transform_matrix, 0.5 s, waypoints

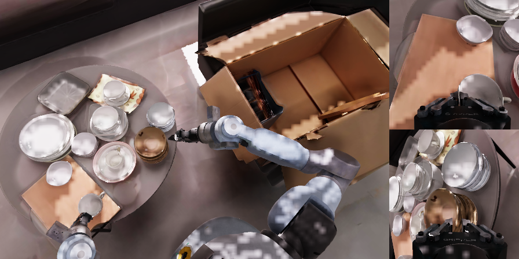R 468 -230 152, 60 37 -71, -44 -59 -68, 17. L 509 205 86, 55 -6 -84, 13 -98 15, 4. Camera 136 -23 1134, 28 -28 -92, -71 -70 0
right matrix: 0.664 -0.442 0.603 0.468 -0.722 -0.587 0.365 -0.230 0.193 -0.678 -0.709 0.152; gripper: 0.017
left matrix: 0.827 0.133 0.546 0.509 0.195 -0.979 -0.058 0.205 0.527 0.154 -0.836 0.086; gripper: 0.004

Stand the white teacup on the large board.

right matrix: 0.664 -0.441 0.604 0.468 -0.722 -0.588 0.365 -0.230 0.194 -0.678 -0.709 0.152; gripper: 0.016
left matrix: 0.827 0.132 0.547 0.510 0.195 -0.979 -0.059 0.205 0.528 0.156 -0.835 0.075; gripper: 0.000
